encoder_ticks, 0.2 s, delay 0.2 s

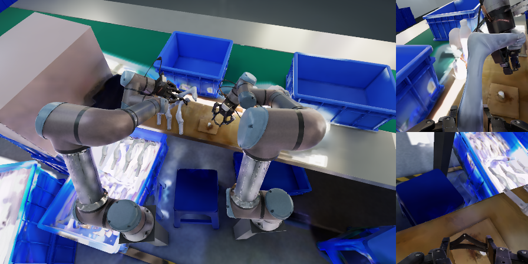R joints 82 -76 111 -110 -64 30, 492 -125 97, -17 46 -87, 68 69 23, 51. L joints 75 -66 105 -158 -137 -113, 615 72 196, 13 -79 -60, -98 -2 -18, 36. Camera -180 22 1066, 53 -3 -85, -7 -100 -1
2980,1188,3306,799,1317,2394,51,2897,1300,3240,252,490,757,36

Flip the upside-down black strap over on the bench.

2980,1187,3303,814,1340,2351,42,2897,1300,3240,252,490,757,20
